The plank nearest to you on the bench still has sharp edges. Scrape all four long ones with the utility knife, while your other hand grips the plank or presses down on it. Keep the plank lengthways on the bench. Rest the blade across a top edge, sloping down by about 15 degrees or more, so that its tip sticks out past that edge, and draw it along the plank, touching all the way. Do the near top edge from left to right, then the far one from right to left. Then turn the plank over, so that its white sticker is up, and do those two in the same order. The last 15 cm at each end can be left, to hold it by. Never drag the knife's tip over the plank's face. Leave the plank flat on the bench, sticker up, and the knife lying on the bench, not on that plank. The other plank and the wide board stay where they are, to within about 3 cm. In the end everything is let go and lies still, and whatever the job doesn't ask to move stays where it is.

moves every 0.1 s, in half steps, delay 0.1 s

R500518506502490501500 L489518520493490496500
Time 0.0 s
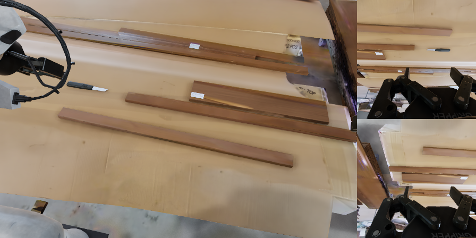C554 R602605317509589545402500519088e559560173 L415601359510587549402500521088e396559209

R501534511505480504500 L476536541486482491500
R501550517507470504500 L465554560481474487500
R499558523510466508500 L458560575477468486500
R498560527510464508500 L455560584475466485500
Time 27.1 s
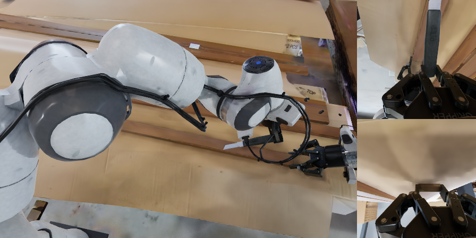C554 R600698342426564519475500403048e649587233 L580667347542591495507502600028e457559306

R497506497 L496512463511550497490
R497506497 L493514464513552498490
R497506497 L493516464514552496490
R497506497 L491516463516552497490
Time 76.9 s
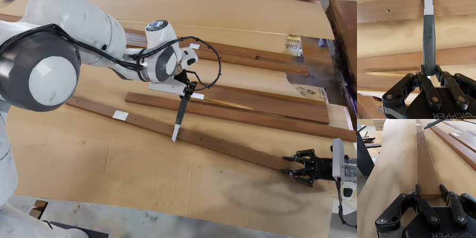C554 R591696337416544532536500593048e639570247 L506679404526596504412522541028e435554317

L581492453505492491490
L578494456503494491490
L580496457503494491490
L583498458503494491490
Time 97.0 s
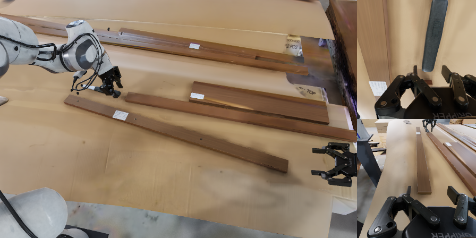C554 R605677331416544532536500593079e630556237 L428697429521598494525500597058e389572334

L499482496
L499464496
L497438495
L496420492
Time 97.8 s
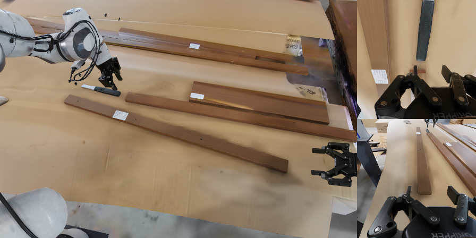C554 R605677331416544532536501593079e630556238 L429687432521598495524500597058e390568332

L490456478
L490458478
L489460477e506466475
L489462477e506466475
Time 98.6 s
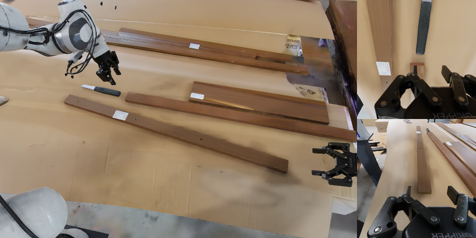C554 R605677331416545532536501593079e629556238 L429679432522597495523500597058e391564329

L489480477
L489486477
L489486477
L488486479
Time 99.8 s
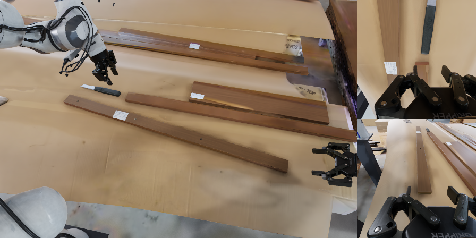C554 R605677331416545532536501593079e629556238 L427676429520598493526502597058e392561327

L504502506
L504502506
L504502508
L504502506
L503502505
L503502505
L503502503
L503502503
L503502503
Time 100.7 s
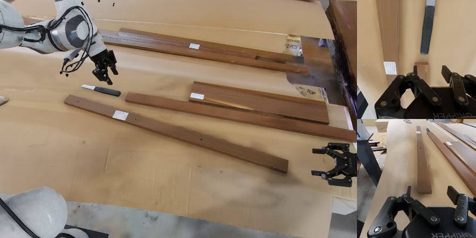C554 R605677331416545532536501593079e629556238 L427676429520598494526501597058e392561327

L503502503
L503502503
L503502503
L503502503
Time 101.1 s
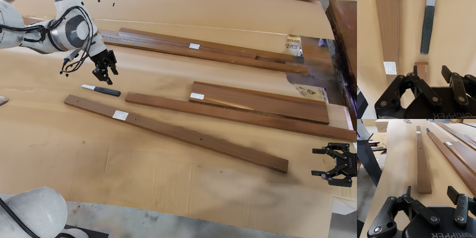C554 R605677331416545532536501593079e629556238 L427676429520598494526501597058e392561327

L503502503
L501502503
L501502503
hold
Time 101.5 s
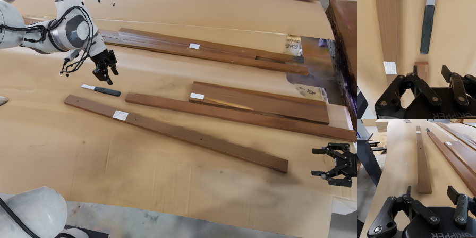C554 R605677331416545532536501593079e629556238 L428676429520598494526501597058e392561327

hold
hold
hold
hold
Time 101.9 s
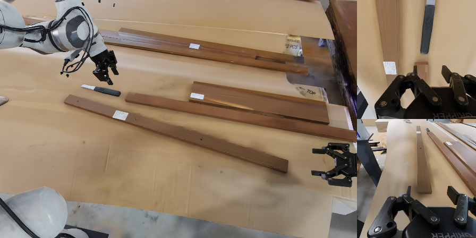C554 R605677331416545532536501593079e629556238 L428676429521598493526501597058e392561327

done
